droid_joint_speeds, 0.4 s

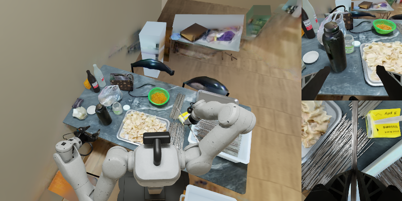R joints -109 65 81 -126 130 27 13, 309 -254 185, 7 15 -99, 41 -91 -10, 10. L joints 132 -65 -165 -129 -17 50 -79, 256 404 275, 75 -31 -58, -36 -93 3, 82. Camera -190 25 1287, 55 -1 -84, -3 -100 -1

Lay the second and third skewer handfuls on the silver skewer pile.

[-0.15, 0.13, 0.27, -0.09, 0.50, 0.15, -0.17, 1.00, 0.00, 0.00, 0.00, 0.00, 0.00, 0.00, 0.00, 0.00]
